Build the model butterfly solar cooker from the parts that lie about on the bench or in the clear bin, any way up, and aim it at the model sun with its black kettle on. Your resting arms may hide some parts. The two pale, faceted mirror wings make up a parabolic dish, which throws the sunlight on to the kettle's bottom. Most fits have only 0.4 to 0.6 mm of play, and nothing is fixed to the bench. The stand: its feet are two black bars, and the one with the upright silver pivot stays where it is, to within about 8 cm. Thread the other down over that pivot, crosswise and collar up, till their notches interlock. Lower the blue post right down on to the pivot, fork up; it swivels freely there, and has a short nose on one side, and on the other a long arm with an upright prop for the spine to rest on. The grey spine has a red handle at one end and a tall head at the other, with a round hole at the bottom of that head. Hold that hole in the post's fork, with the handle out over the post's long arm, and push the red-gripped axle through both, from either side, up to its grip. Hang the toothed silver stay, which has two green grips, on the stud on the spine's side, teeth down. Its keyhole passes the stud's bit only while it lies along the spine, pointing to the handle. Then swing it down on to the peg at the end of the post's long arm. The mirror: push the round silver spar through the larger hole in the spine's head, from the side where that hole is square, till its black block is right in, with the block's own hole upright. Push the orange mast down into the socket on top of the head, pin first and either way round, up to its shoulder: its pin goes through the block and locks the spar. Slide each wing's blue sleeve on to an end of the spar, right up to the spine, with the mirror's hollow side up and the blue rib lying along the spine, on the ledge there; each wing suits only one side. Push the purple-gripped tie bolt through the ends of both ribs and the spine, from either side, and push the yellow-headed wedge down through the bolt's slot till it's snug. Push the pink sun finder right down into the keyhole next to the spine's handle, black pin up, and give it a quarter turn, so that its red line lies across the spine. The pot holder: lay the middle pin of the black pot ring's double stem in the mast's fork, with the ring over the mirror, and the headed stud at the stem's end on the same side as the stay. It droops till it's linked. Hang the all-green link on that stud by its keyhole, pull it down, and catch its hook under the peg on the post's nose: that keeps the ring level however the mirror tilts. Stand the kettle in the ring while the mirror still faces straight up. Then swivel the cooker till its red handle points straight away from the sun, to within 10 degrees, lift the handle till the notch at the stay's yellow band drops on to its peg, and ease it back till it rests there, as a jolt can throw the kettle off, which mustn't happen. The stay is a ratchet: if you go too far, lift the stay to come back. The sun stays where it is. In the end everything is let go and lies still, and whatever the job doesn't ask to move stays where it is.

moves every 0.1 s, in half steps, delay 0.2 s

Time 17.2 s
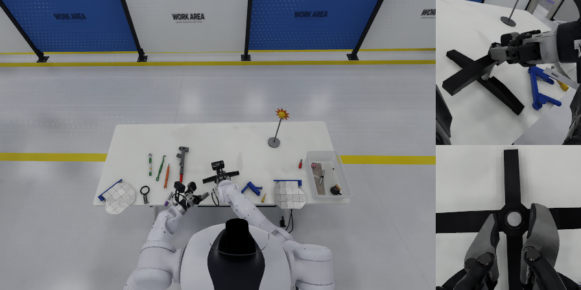C556 R497810403482566573597500523029e561773300 L475794380568497573565457438119e416770261

R499494502
R499496502
R499496502
R499496502
R499496502
hold
R500502500
R500508500
R500514500
R501514498
R500510496
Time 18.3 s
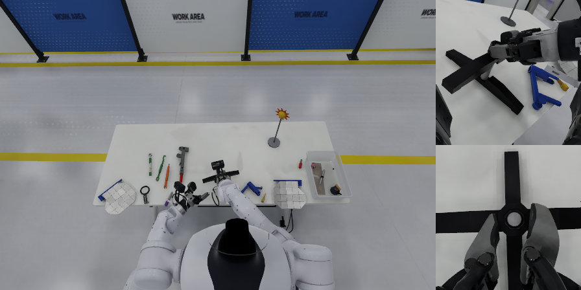C556 R497810404482565574597500524029e561773300 L475794380568497573565457438119e416770261

R500508496
R500508496
R500508496
R500508496
R501506498
R501506498
R501504498
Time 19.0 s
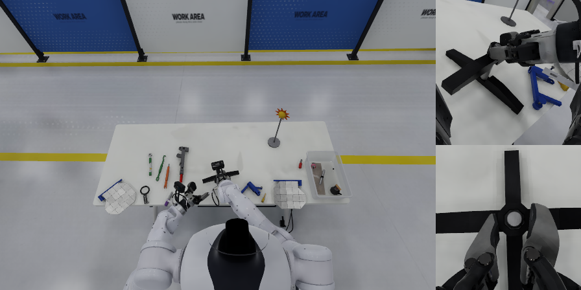C556 R497810404482565574597500524029e561773300 L475795380568497573565457438119e416770261

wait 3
R500498500
R500496500499500504490
R502494501
R501490503499500504490
R501490503
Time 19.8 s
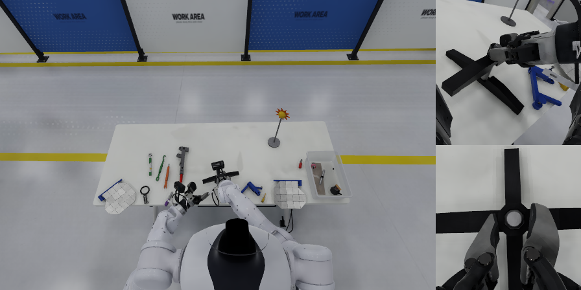C556 R497811403481566573597501524029e561773300 L475795380568497573565457438119e416770261

R501492503
R500492504
R499492504
R499492504
R500492504
R500494504
R500496504
R499496502
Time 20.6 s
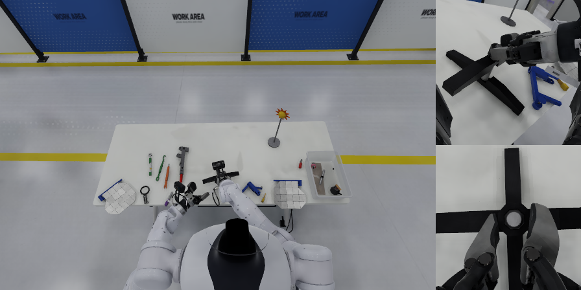C556 R497811403480566572597502524029e561773300 L475795380568497573565457438119e416770261

R499500502
R500506500
R500512500
R501520498
R501520496
R502524494
R500524494
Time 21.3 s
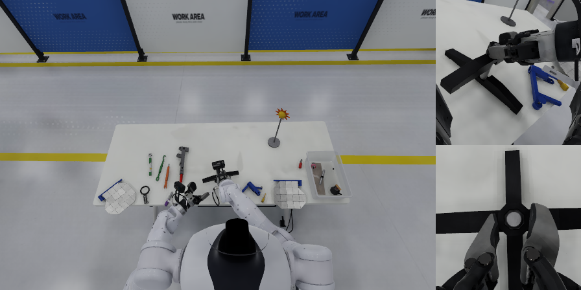C556 R497811404480565573597502524029e561773300 L475795380568497573565457438119e416770261

R501524492
R501526492
R501530492
R500500500500500500490 L503496499
R500500500 L503496497
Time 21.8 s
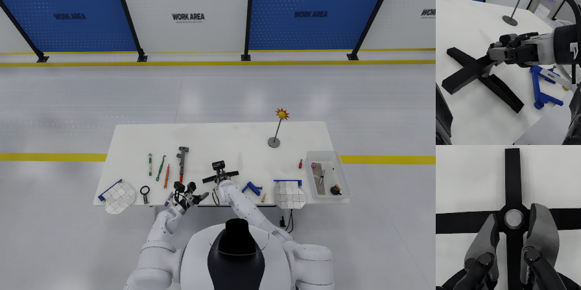C556 R497813405480564574597503524029e561773300 L474795381567498574566457439118e416770261

L503496497
R500504500 L503498497
R500504500 L503498499
R501502498499500502490 L503498499
R501500498499502504490 L503498497
R501498496 L503498499
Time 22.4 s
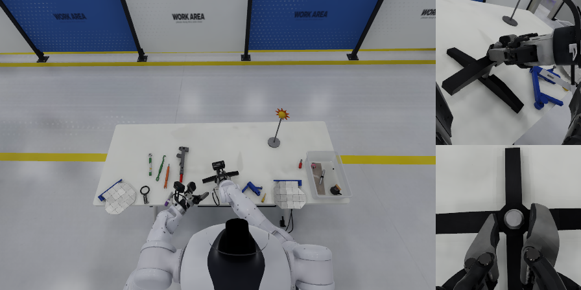C556 R497813405480564574597503524029e561773300 L474795381567497574566457438118e416770261

R500496496498502506490
hold
hold
R499502497 L497502501
R499504497
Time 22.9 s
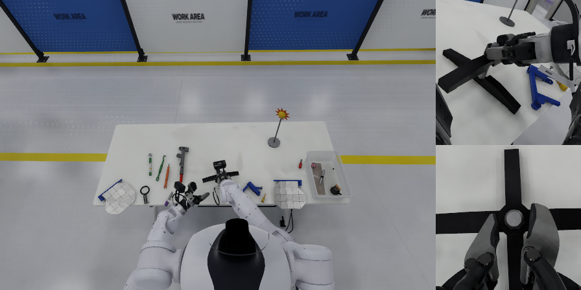C556 R497812405479564573597506523029e561773299 L475794380568497573565456438118e416770261

R499504497
R499502497
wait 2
R497506497
R497510497
R497516497
R499520497
R500522496
R500526494
R502530494 L502496501
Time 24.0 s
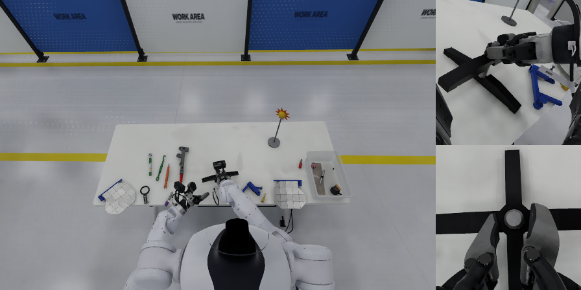C556 R496812405478563574597507523029e561773299 L475795380568497574566457438118e416770261

R500500500500500500490 L503494499
R500500500 L504492500
L504492500
L503494499
L503494499
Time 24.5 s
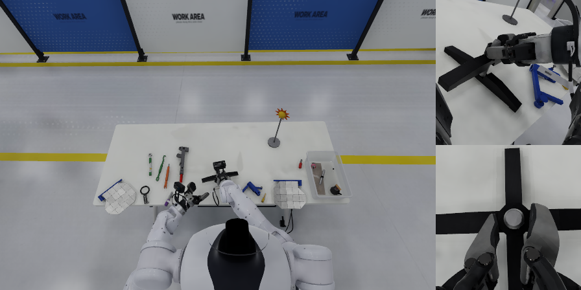C556 R496813405478563574597508523029e560773299 L474795380567498574566457439118e416770261

R501502498 L504494500
R499498497497500501490 L504494500
R500496496 L503494499
R499496497495500502490 L502496501
R499496497
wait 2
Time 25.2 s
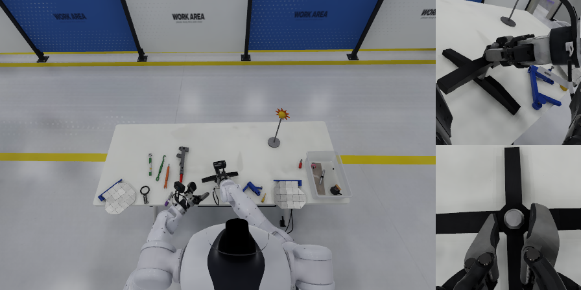C556 R496813405477565573597509523029e560773299 L475794380568497573565457438118e416770261

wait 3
R498502499
R497506497498500499490
R497512497
R497512497
R499510497
R499510497
R499510497
